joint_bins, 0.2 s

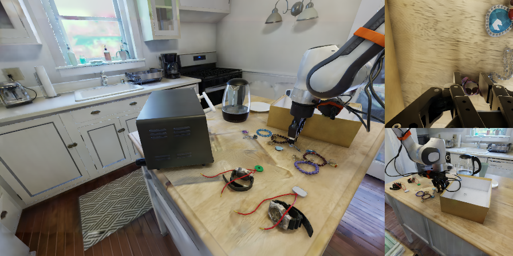R joints -44 18 21 -135 -14 151 -15, 474 -186 16, 0 0 -100, -8 100 0, 29. Camera 302 467 382, 71 -53 -47, -63 -78 -6

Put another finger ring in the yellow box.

128 128 128 128 128 128 128 1
